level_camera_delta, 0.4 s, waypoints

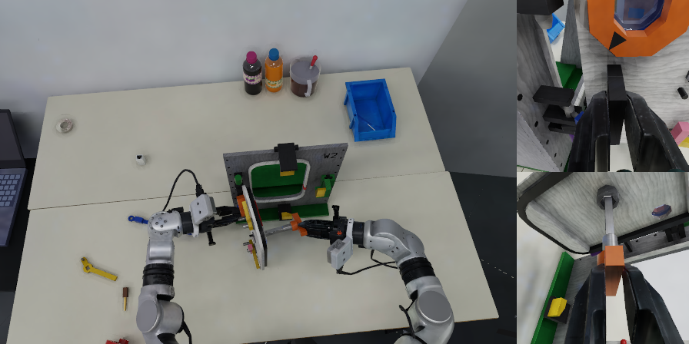R 83 832 269, -95 25 19, -14 -86 49, 11. L -67 848 309, 93 26 27, 27 1 -96, 10. Camera 1017, -2 90 44, 100 2 0

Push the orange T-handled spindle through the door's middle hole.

R479500494501498500489 L500500500500499500490
